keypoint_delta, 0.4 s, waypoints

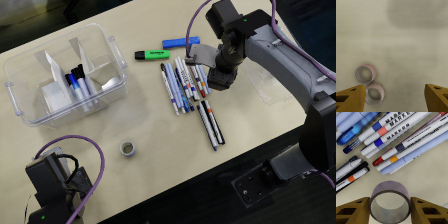R 131 734 282, -13 99 -3, 26 6 96, 36. L -255 737 -3, -33 92 22, 86 19 48, 56. Camera 830, 0 97 24, 100 0 0

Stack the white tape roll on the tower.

R387489396511503566510497486 L440523444555502479561530480
